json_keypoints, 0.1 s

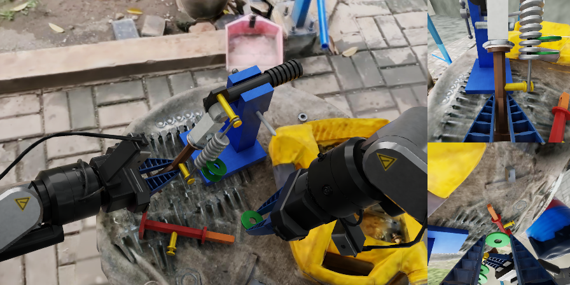R 375 -112 125, -2 49 -87, -87 42 25, 37. L 483 31 72, 49 -81 -33, -85 -52 2, 16. Camera 94 1 849, 50 -5 -87, 3 -100 7
{"right": {"points": [377.4, -170.2, 229.9, 399.7, -123.7, 117.9, 350.0, -99.9, 132.3]}, "left": {"points": [424.0, 127.8, 112.0, 467.3, 21.7, 72.3, 497.8, 40.5, 71.6]}}

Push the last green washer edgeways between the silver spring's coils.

{"right": {"points": [431.1, -162.2, 248.9, 446.2, -99.9, 145.0, 414.0, -75.1, 165.1]}, "left": {"points": [422.8, 126.6, 111.1, 472.4, 24.5, 71.0, 489.4, 34.9, 70.5]}}
